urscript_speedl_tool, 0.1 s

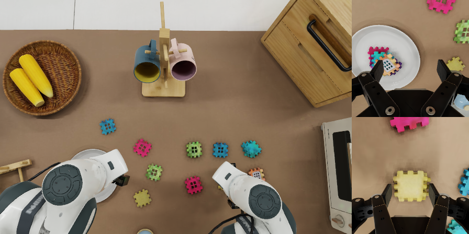R 187 892 -100, -2 100 1, -7 -1 100, 65. L -208 795 -57, -2 100 -1, 95 2 -30, 87. Camera 911, 1 99 15, 100 -1 0

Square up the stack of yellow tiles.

speedl(in_tool([-0.005, -0.002, 0.002, 0.00, 0.00, 0.00]), a=5) # right
rq_move(34) # right
speedl(in_tool([0.000, 0.000, 0.000, 0.00, 0.00, 0.00]), a=5) # left
rq_move(1) # left
